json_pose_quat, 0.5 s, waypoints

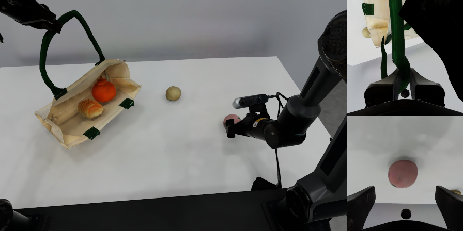R 292 -269 86, 69 8 -72, -11 99 0, 85. L 406 237 370, 56 -30 -77, 47 88 0, 14. Camera -119 -32 623, 65 -3 -76, -6 -100 0
{"right": {"position": [0.292, -0.269, 0.086], "rotation": [0.373, -0.053, 0.926, 0.020], "gripper": 0.085}, "left": {"position": [0.406, 0.237, 0.370], "rotation": [0.328, 0.231, 0.912, -0.081], "gripper": 0.014}}

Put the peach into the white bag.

{"right": {"position": [0.344, -0.266, 0.026], "rotation": [0.372, -0.053, 0.926, 0.020], "gripper": 0.084}, "left": {"gripper": 0.000}}
